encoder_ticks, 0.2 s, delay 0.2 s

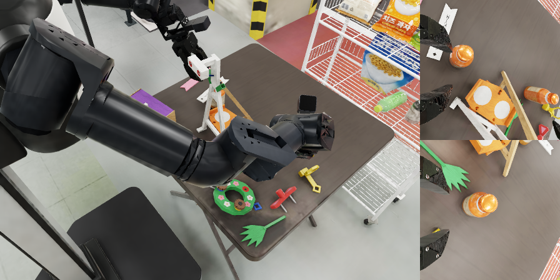R joints -50 -42 66 -57 -37 32 32, 580 -307 -41, 37 34 -86, 67 -74 0, 61. L joints -54 37 -68 -85 37 53 -26, 542 110 19, 26 -41 -87, -87 -50 -3, 61. Camera -38 -644 820, 39 49 -78, 78 -63 0
1475,1574,2798,1399,1627,2413,2418,61,1430,2470,1280,1083,2467,2653,1755,61

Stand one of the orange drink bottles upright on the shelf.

1475,1574,2798,1399,1627,2413,2418,61,1462,2395,1366,1194,2516,2681,1858,61
